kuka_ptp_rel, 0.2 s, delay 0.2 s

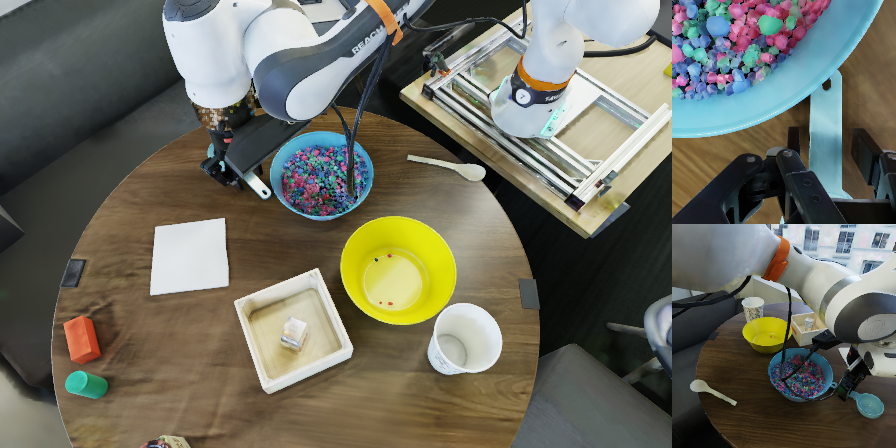R joints -5 31 -13 -86 9 117 63, 674 -182 19, 0 3 -100, 100 8 0, 42. Camera 857 247 677, -32 -34 -89, -74 67 1

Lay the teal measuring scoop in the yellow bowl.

PTP_REL {A1 0.04, A2 -0.12, A3 -0.05, A4 -0.17, A5 0.25, A6 0.06, A7 0.07}
GRIP(2.7)
